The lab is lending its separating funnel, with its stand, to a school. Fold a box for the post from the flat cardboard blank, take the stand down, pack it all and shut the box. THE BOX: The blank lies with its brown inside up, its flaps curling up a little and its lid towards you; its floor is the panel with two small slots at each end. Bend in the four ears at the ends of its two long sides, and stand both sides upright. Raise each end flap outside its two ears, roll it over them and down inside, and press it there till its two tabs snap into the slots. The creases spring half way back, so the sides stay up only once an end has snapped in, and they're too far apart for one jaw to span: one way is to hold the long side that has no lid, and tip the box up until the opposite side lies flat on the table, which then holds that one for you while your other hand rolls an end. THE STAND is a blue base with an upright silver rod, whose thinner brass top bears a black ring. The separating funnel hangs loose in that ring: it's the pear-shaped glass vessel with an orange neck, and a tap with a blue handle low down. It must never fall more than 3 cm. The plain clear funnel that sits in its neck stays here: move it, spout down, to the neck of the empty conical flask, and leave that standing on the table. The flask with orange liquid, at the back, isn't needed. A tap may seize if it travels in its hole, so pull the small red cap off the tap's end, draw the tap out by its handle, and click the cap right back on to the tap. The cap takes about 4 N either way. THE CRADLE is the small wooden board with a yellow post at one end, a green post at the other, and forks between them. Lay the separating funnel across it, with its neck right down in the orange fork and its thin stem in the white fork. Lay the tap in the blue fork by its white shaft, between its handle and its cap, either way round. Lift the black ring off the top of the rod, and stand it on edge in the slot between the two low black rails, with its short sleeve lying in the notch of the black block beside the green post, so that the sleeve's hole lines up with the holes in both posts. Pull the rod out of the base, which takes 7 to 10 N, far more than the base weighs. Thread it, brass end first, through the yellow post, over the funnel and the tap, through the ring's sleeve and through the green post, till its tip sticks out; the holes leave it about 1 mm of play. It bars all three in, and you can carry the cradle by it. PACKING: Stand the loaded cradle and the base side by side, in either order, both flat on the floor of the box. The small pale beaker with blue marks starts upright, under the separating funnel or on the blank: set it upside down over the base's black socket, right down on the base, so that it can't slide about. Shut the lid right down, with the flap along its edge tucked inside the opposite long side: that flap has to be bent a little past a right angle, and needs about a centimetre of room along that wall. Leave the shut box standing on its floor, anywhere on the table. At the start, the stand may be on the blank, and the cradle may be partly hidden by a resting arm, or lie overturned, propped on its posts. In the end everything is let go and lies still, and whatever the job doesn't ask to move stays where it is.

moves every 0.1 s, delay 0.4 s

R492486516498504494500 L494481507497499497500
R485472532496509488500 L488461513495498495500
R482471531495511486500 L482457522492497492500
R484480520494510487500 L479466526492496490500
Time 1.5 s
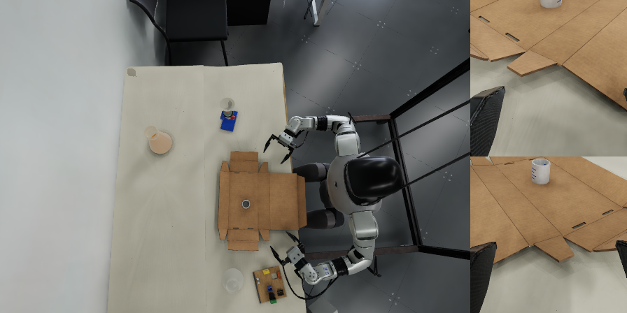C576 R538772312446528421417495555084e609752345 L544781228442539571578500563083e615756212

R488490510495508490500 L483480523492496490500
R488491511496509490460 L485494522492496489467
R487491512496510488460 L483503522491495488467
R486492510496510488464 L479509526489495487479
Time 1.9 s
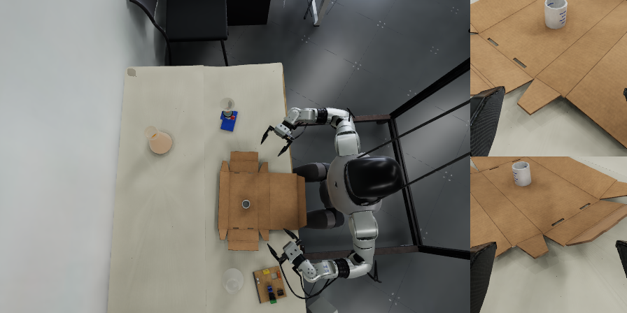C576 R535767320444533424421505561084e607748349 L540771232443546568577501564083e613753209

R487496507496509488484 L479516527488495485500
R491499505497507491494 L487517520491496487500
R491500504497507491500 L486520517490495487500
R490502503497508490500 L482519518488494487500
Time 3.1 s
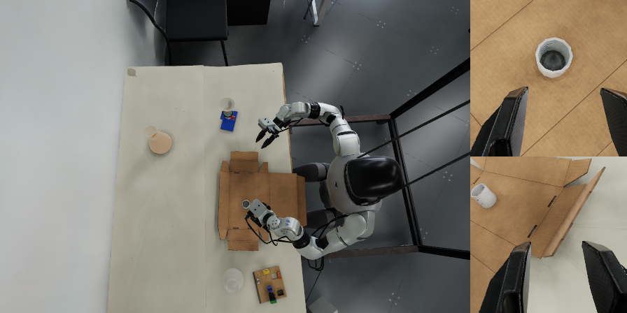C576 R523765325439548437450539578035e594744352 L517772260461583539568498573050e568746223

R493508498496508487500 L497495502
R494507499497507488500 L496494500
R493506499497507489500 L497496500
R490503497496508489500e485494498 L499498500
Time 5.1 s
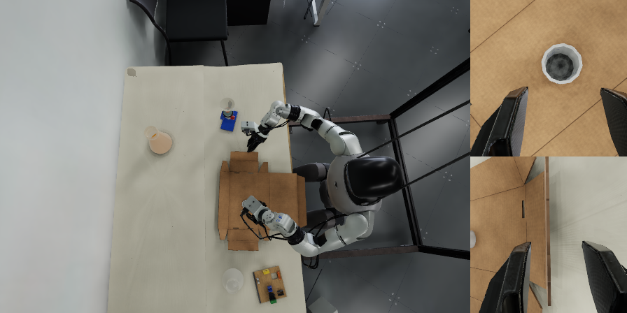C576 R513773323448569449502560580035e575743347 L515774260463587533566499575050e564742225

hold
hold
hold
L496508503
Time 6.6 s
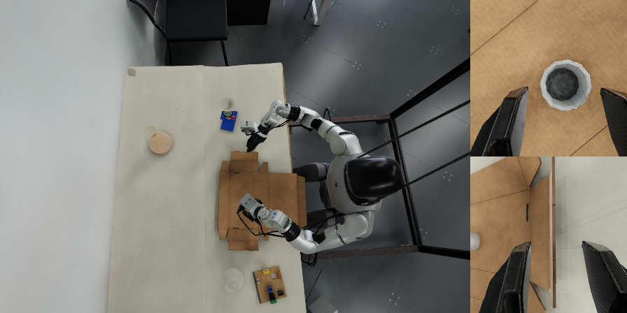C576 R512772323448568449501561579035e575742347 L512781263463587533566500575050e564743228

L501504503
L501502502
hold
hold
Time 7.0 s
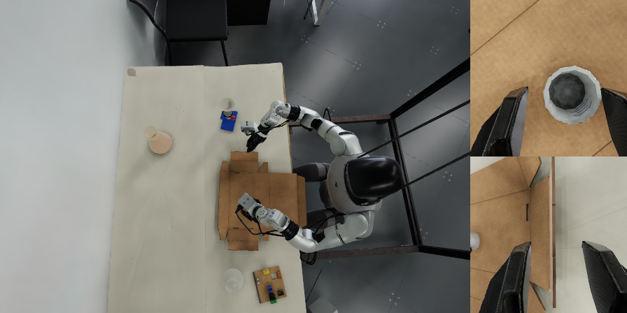C576 R512772323448568449501561579035e575742347 L510784264462587533566500575050e563743229

L500500501501500500470
L500500501501500500470
L500500501500500500482
L501500500500500500486
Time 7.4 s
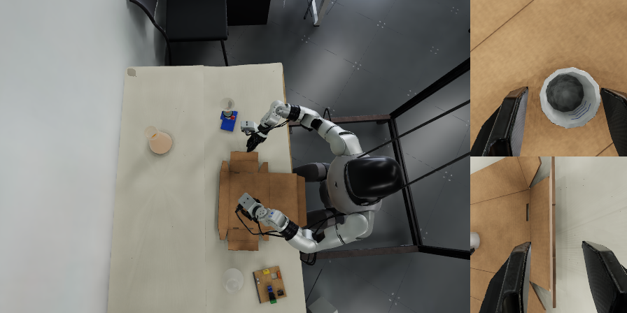C576 R512772323448568449501561579035e575742347 L511785264463587533566500575050e563743229

L501500500500500500486
L500500501500500500486
hold
hold
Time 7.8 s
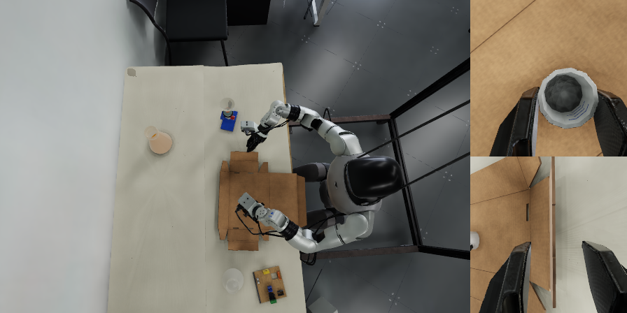C576 R512772323448568449501561579035e575742347 L510785264463587533566500575034e563743229

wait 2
L500485499
L500470499
L500458500
L501469500
L500473489500498500490
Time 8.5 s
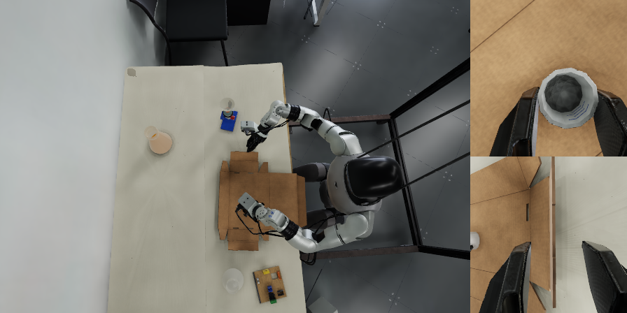C576 R512772323448568449501561579035e575742347 L510785264463587533566500575034e563742229

L498473480500497500490
L496471478501497500490
L497478474501497500490
L497485469501496499490
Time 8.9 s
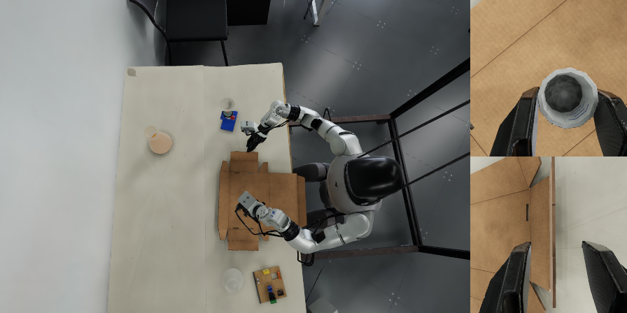C576 R512772323448568449501561579035e575742347 L510774264463587533566500575034e561737228

L496488465500495500490e508479478
R496505497 L494489465501495500490e508478480
R492510493 L495491464501495499490
R489514491 L494493462501494499490
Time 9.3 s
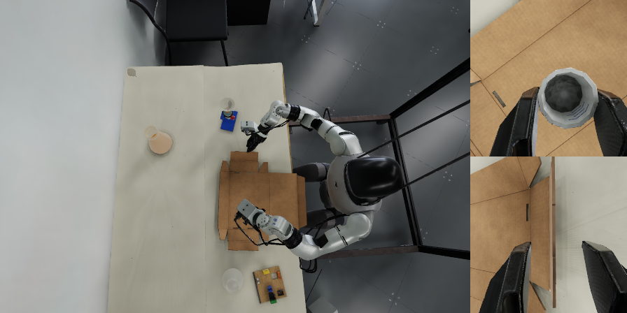C576 R512772323448568449501561579035e574743347 L509765255461587531562500579034e561731223

R492512493 L495494472500496500490
R491512492 L495494469499495501490
R489514490 L495493465499495501490
R488515489e491500493 L494492459499493501490
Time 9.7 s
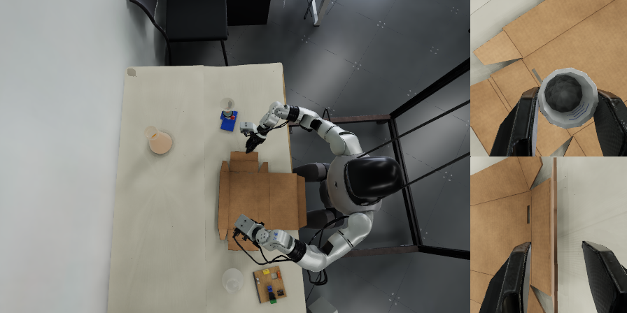C576 R510774321447568448501562579035e574743346 L507761242459587529556499583034e564725216

R492511494e494498497 L497495457499493500490
R496506497 L500498456500493500490
R498502498 L502499458500494501490
R498499497 L509507462499494501490
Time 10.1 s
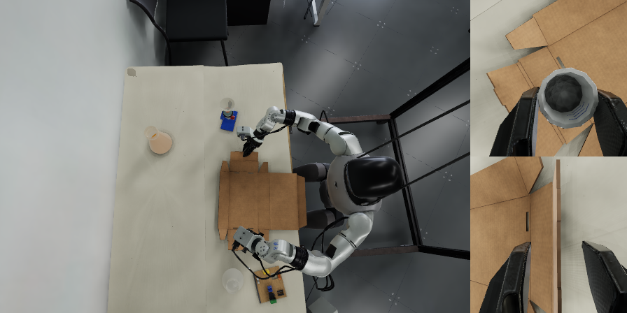C576 R507778318447567448501562579035e571744344 L506759231458587527552499585034e566721213

R498498498 L516516466499494500490
R498498498 L520520470500495500490
L511510484501498502490
R500500499500500500464 L507516490
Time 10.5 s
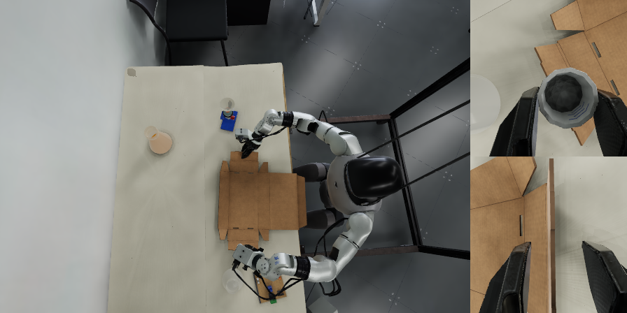C576 R506780318448569449502561579035e570743343 L506759218456586524545499589034e570719210

R500500499500500500464 L505525493500499502490
R500500499500500500478 L506527491
L501522494
L499519497
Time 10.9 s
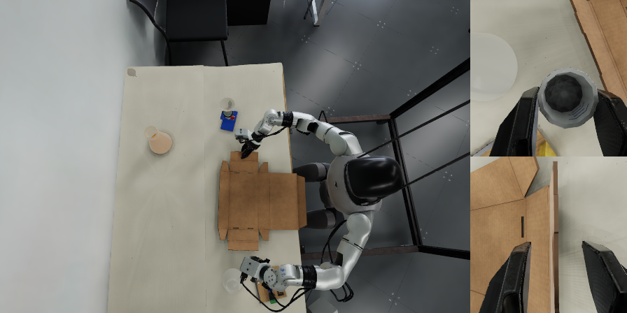C576 R506780317448568449502561579028e570743343 L512766208456587520541499591034e576723205

L498519497
L499515497
L499512496
L500511495
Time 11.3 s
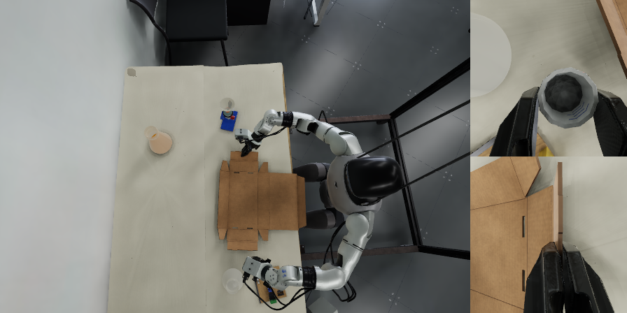C576 R506780317448568449502561579002e570743343 L515775207455587520541500591034e578727204

L500509495
L500509495
L501509495
L501510494
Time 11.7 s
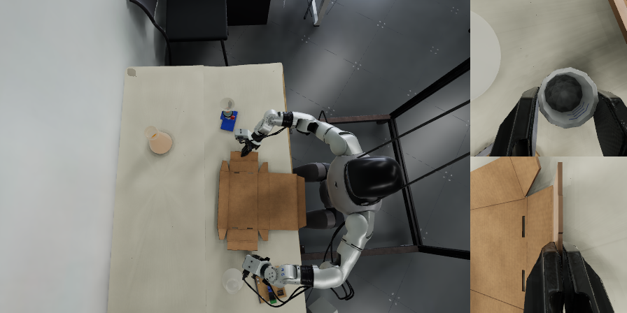C576 R506780317448568449502561580002e570743343 L514780208455587521542499591034e578730204

L502508494
L501505495
L502502495
L502502495
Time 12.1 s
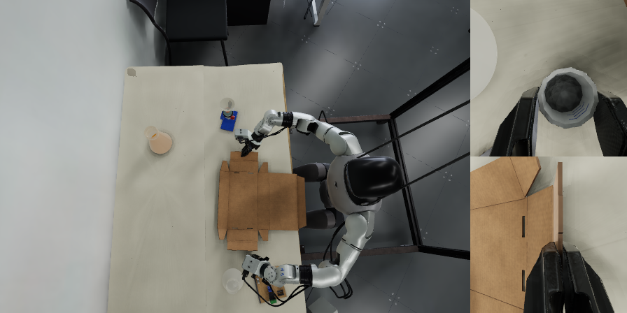C576 R506780317448568449502561580002e570743343 L514783208454586522541499591034e578731205

L502501494
L502501495
L501501496
L501501496
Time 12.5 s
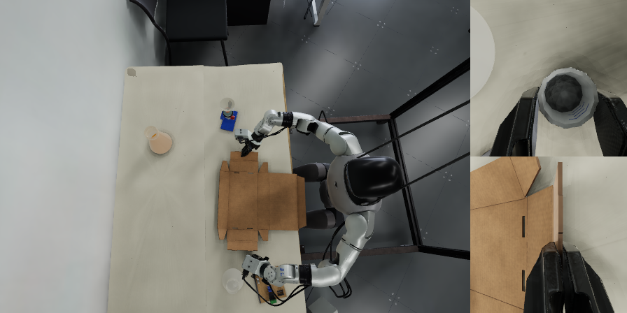C576 R506780317448568449502561580002e570743343 L514785208454586521541499591034e578732205

L501500497
hold
hold
hold
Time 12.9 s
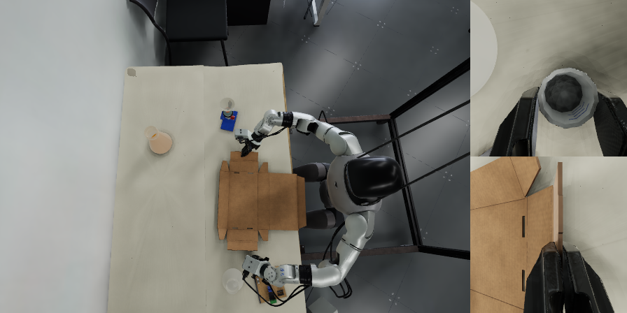C576 R506780317448568449502561580002e570743343 L514785207454586521540500592034e578732205

hold
L500500501501500500514
L500500501501500500510
L500500500500500500507
hold
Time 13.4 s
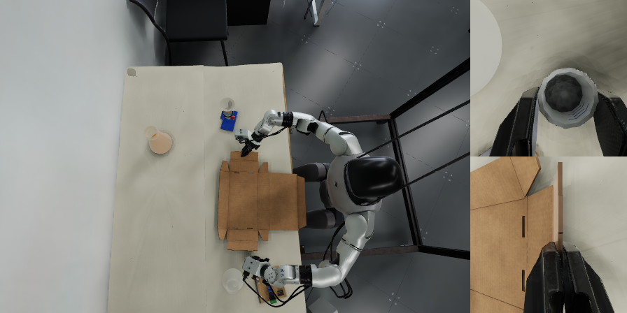C576 R506780317448568449502561580002e570743343 L514785206454587520540500592034e578732205

hold
hold
L501485500
L503470499
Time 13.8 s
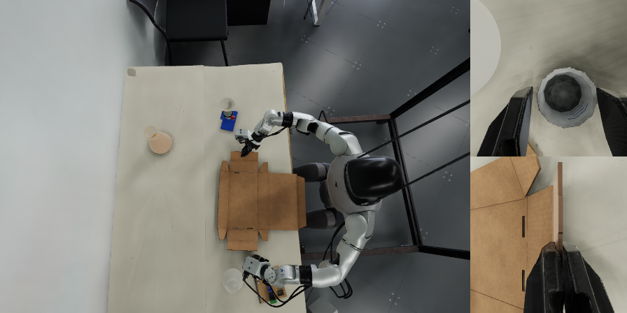C576 R506780317448568449502561579002e570743343 L514785206454587520540500592044e578732205

L503464500
R500497501500499505498 L500462509502503501500
R500494502500499510498 L499462514502505501500
R499491504500499514498 L498458516502507502500
R497492504501499511498 L499473512501505501500
R496492504502499511498 L499475513501506501500
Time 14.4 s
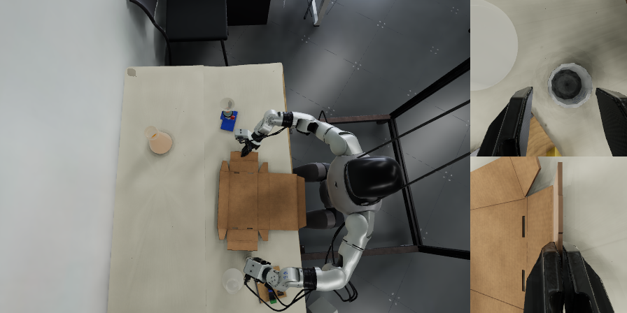C576 R506780317448568449502561579002e570743343 L515778204454587518539501592044e579728203

R497491505502500512498 L498471515500508501500
R498491506501500515498 L496462518500510502500
R497492505502500512498 L498475511500506501500
R497491506502499514498 L499482517500509501500
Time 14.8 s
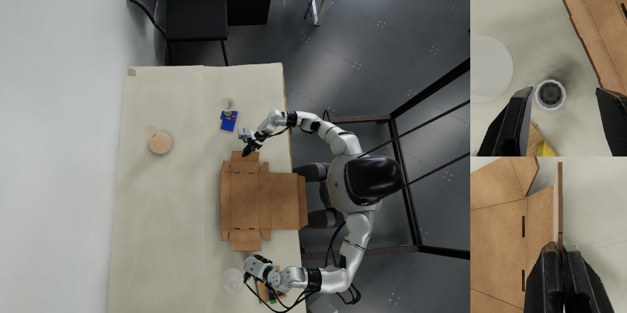C576 R507778317442561446493562578002e574745345 L515765209453585523545500589044e579722203

R499489507501499518498 L499482526500514503500
R501488508501498522498 L497480536500520505500
R500487507501498524498 L497485541501523506500
R500488507501498524498 L497487543501524506500
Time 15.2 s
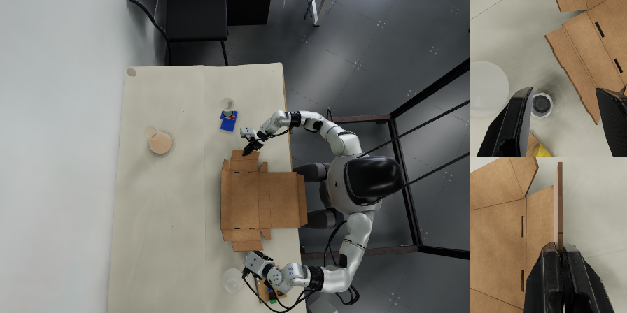C576 R507776317435553445484561578002e579747346 L513754214454584528553500585044e578718204

R502489508501499524498 L497486543501524507500
R503490509501499524498 L496485543501524507500
R504492509501499523498 L497486543501524507500
R505494509501498523498 L497486542501524507500
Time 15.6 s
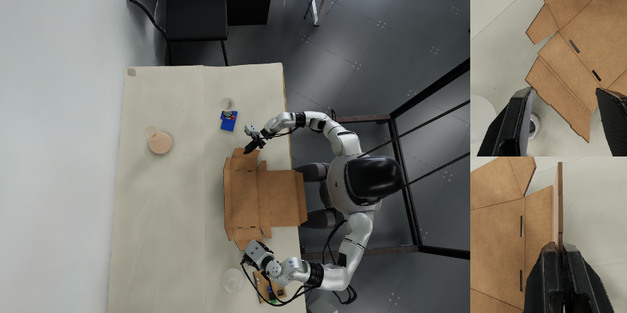C576 R508773319427535442467556576002e585749347 L513749225458582540570501571044e576716205

R506496509501498522498 L497486539501522506500
R504499508501499515498 L497489526501515505500
R504501507501500512498 L497491522501513504500
R504502506501500512498 L497492521501512504500
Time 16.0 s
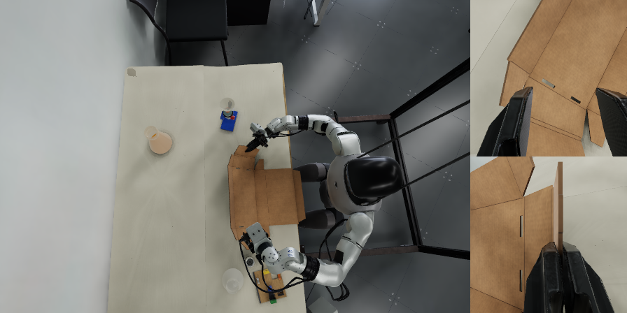C576 R509770320422513439451547573002e590753345 L512745241467578552588506547044e572716208

R505502505501499512498 L497491524501513504500
R504502504502500509498 L498492517501509504500
R504503504502499507498 L498497513500507503500
R504503502502499507498 L499500511500506503500
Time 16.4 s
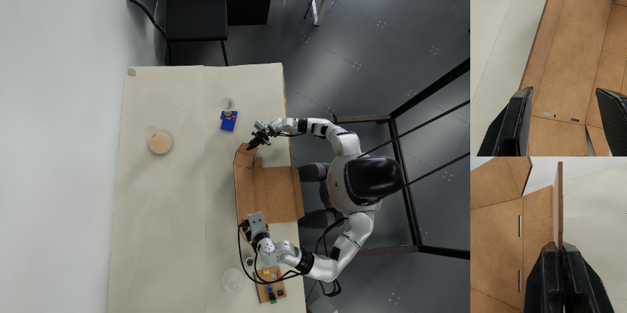C576 R511768322422496438441538571002e590755342 L512742250474576560595509529044e568716212

R504504502501499506498 L499502511500506502500
R504504502501499505498 L499502509501505502500
R503505502502499505498 L499504509501504501500
R503505502502500505498 L499504509501504501500
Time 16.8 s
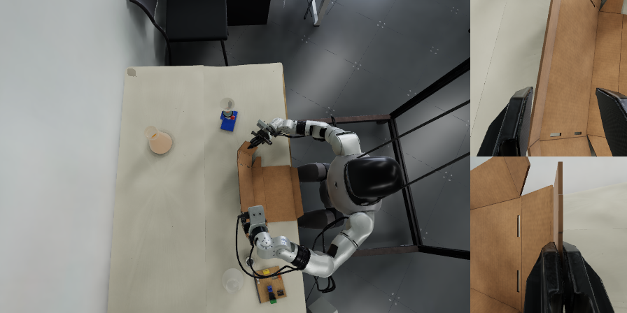C576 R512767323423487437437532571002e589757340 L511741256479575563597512519044e566716214

R504505501502500504498 L499504509500504502500
R503505500 L499502506500503502500
R502505499 L499500504
R502505499 L499499503
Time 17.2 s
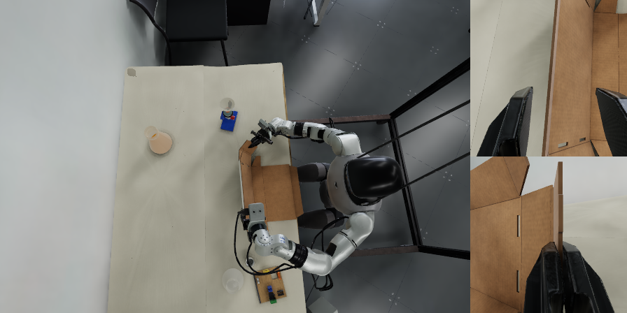C576 R512767324425481436434528570002e587758338 L511743258481574564598513515044e565717215

R502505498 L499499503
R502505498 L499499503
R502505498 L499499503
R502505498 L499499502
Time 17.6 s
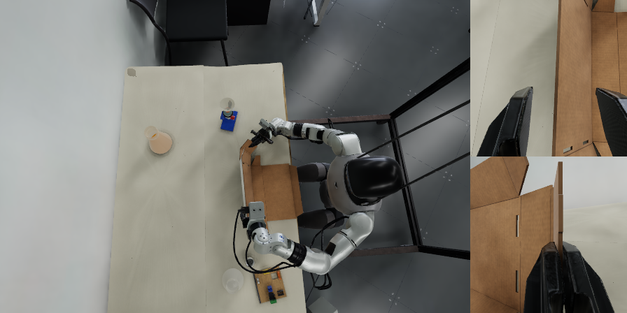C576 R513767325426477437433525570002e586758337 L511744259482574565598514511044e564718216

R502504498
R501503498 L499498501
R501502499
hold
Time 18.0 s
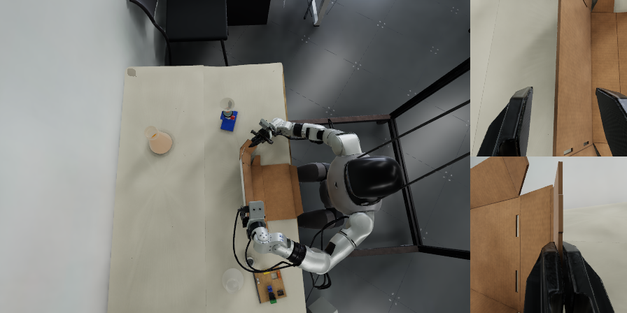C576 R513767325426478437433524570002e586758337 L511744260482574565598514511044e564718216

hold
hold
hold
hold
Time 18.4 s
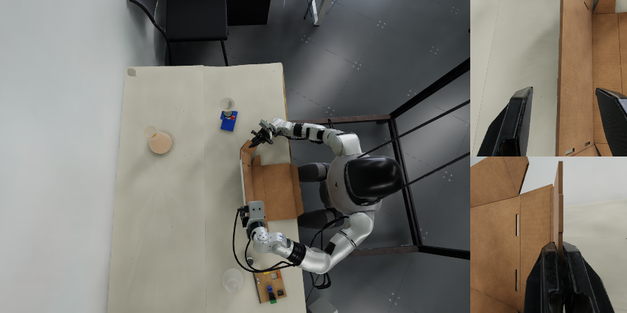C576 R513768325425479437433525571002e586758337 L511744260482574565598514511044e564718216

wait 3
L499507506
L498513510500500499500
L497516511
L499513506
L499512504
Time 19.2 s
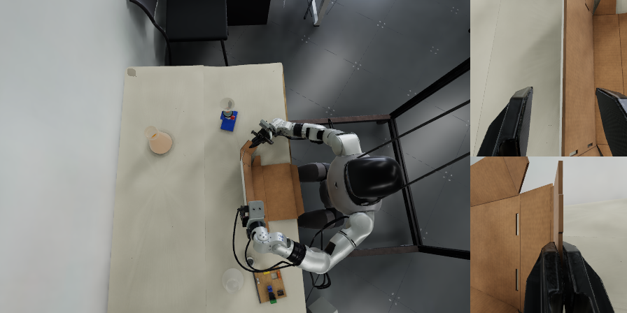C576 R513769324426479436433524570002e586758337 L511744260482574565598515511044e564718217

L499511503
L499512504500500498500
L499512504
L499512504
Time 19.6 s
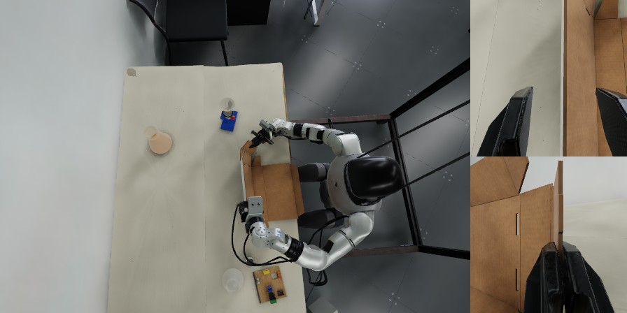C576 R513768324426479436433524570002e586758337 L510747264482573565598515510044e562720218

L499511503
L499510503
L500508501
L500506500
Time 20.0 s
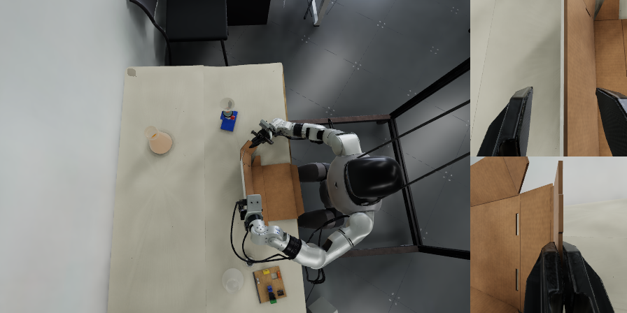C576 R513768324426479436433524570002e586758337 L510749266483573566599514510044e562721220

L501505499
L501505498
L501505498499500498460
L500505498499499498460
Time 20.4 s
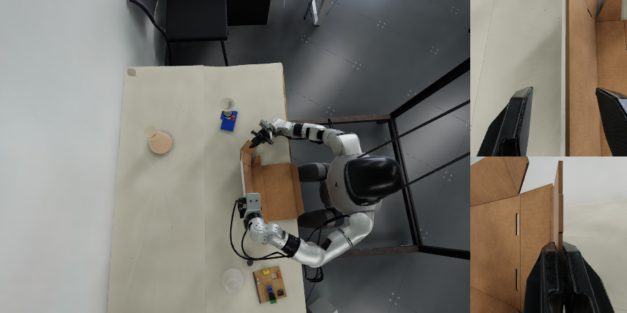C576 R513768324426479436433524570002e586758337 L509751268483573566599514510044e561722221

L500503499499500499470
L501501500500500500490
hold
hold
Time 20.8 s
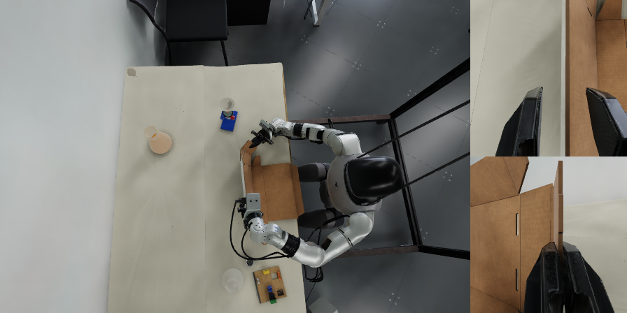C576 R513768324426479436433524570002e586758337 L509751267483574565599513510020e561722221

hold
hold
hold
hold
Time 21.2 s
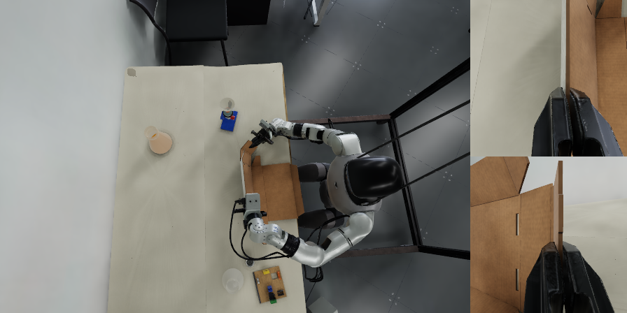C576 R513768324426479436433524570002e586758337 L509752267484574565599513510002e561722221

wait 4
R500499500500500501518 L501503499499500508498
R500499500500500501518 L501506499498499516498
R512498508501500500513 L505506502498502519498
R524496517502500499500 L508504509498504519498
R528493520 L508503509498505515498
R526485513506500500500 L509503509498504517498
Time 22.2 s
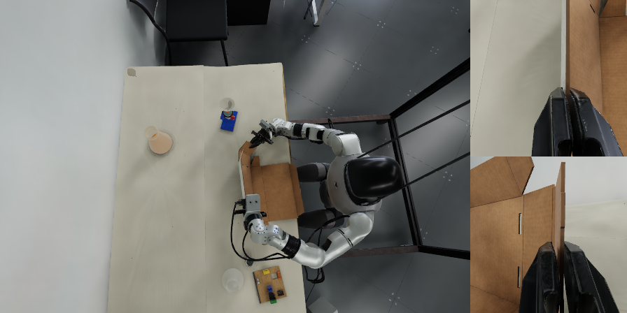C576 R513768324426479436433524570006e586758337 L509752266480574565598516512002e562722220

R526482507511500500500 L509504509497504519498
R527478502516500499500 L509503509497504522498
R526476499517501499500 L509503509497505523498
R523476496518502498500 L509502509497505524498
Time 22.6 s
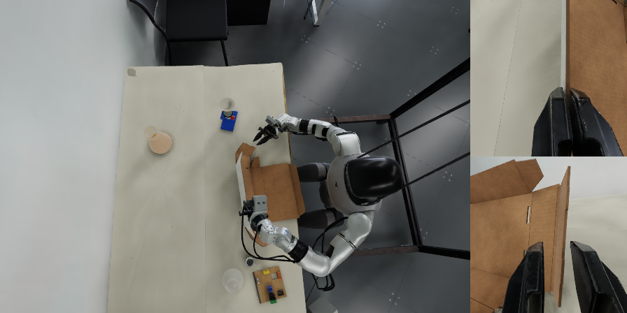C576 R521768330426484435433522571018e594756341 L508754265460568561591540514002e567726213

R519476494517503498500 L509502509497505524498
R508475485514508497500 L509502509497504523498
R501475477511513495500 L508502508497504524498
R498482482506510497481 L508502508497504524498
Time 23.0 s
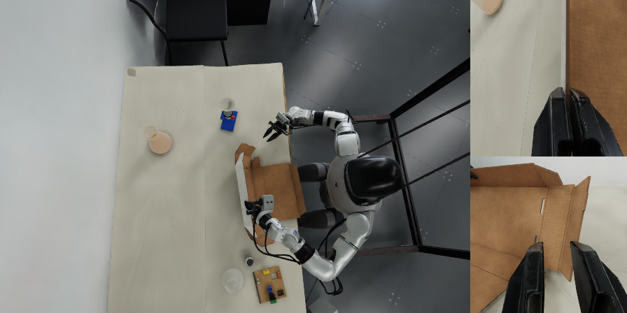C576 R531763331425499434434511574018e607749348 L510756265444558559577563512002e572729209

R499490492503505499481 L507502508497504524498
R498497502501503500492 L514499509497504524498
R500500503 L521497509497503524498e514516497
R500501504 L526496510497503523498e515516497
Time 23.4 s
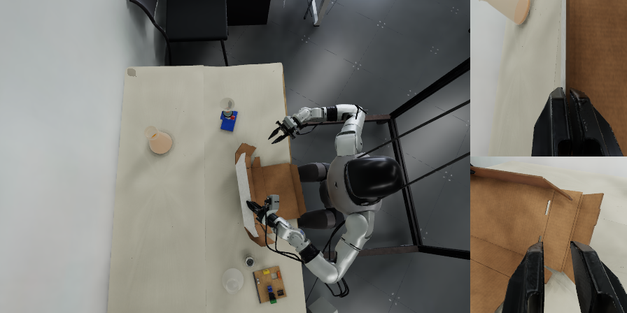C576 R535755325420513441441502581013e616740351 L511757265430542557557582509002e576733206

R501501504 L524496510497503519498
R500501503 L522497510498504516499
R500501503 L516500509499504509498
L515502509499504507498
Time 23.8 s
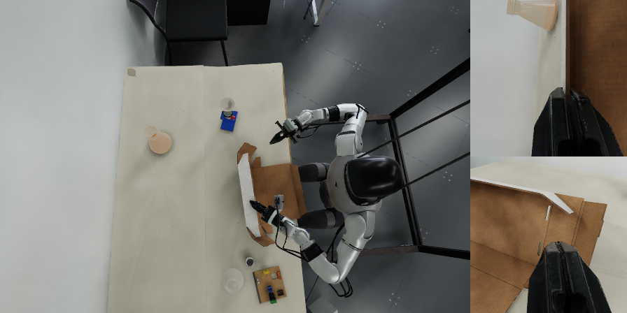C576 R534754324419514443443500582000e617738351 L515758265421523556531595505002e580737205

L514502509499503506498
L514503508499503506498
L514503508499503506498
L514504509499504506498
